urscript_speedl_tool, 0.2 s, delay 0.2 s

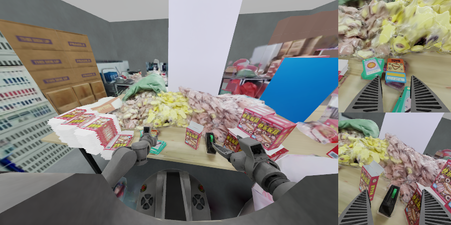R 289 374 357, 2 33 94, 95 -31 9, 119. L -134 532 556, -2 54 84, 100 0 2, 69. Base. Camera 599, 0 50 87, 100 0 0

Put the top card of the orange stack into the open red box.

speedl(in_tool([0.000, 0.000, 0.000, 0.00, 0.00, 0.00]), a=5) # right
rq_move(2) # right
speedl(in_tool([-0.005, -0.016, 0.085, -0.01, -0.07, -0.01]), a=5) # left
rq_move(106) # left
set_base([0.000, 0.000, 0.00])
